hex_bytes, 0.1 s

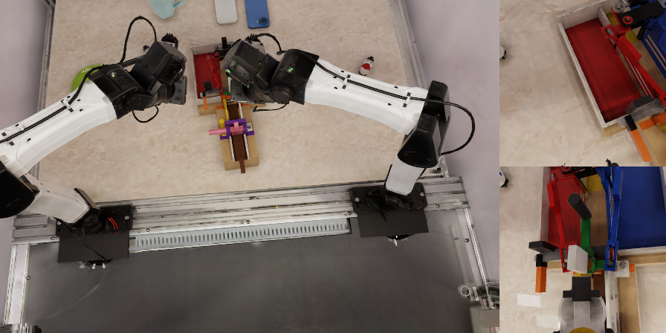R -22 717 404, -35 83 44, 93 34 11, 26. L -186 730 423, 10 81 58, 98 0 -17, 28. Camera 912, 0 96 28, 100 0 0

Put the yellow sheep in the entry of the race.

7797DF7C88017E27E8DAA800800800800800800B4F
